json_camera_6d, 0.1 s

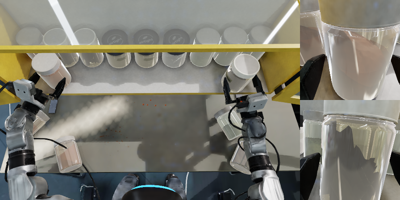R 290 -73 641, -19 -97 12, 98 -20 -5, 82. L -323 -77 650, 33 -85 42, 94 31 -13, 82. Camera 805, 0 -41 -91
{"right": {"position": [0.290, -0.073, 0.641], "rotation": [-0.075, -0.104, -0.992, 0.978, -0.200, -0.053], "gripper": 0.082}, "left": {"position": [-0.323, -0.077, 0.650], "rotation": [0.018, -0.435, -0.900, 0.944, 0.305, -0.129], "gripper": 0.082}}

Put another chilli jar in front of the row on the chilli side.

{"right": {"position": [0.298, -0.049, 0.627], "rotation": [-0.042, -0.171, -0.984, 0.977, -0.211, -0.004], "gripper": 0.082}, "left": {"position": [-0.330, -0.059, 0.635], "rotation": [-0.005, -0.434, -0.901, 0.941, 0.302, -0.151], "gripper": 0.082}}
